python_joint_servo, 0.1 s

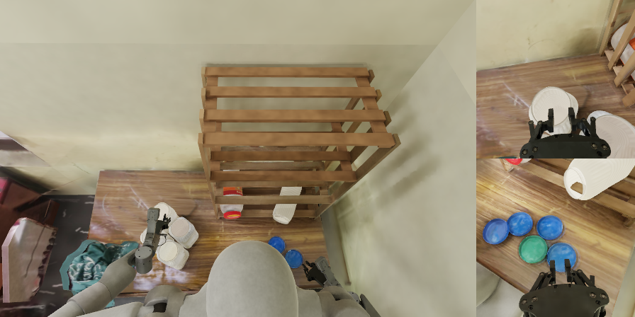R joints -63 36 9 -102 15 -11 23, 162 -293 170, 61 42 -67, 57 -82 0, 15. L joints 39 79 14 -115 -66 -7 29, 364 381 281, 81 3 -59, -5 -99 -11, 24. Camera 43 40 1412, 49 -1 -87, -1 -100 1
right.servo_j([-1.101, 0.628, 0.150, -1.775, 0.266, -0.194, 0.401])
right.gripper.move(0.015)
left.servo_j([0.676, 1.371, 0.252, -2.000, -1.144, -0.122, 0.498])
left.gripper.move(0.024)

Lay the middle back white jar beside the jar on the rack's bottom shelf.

left.servo_j([0.733, 1.448, 0.185, -1.978, -1.309, -0.150, 0.484])
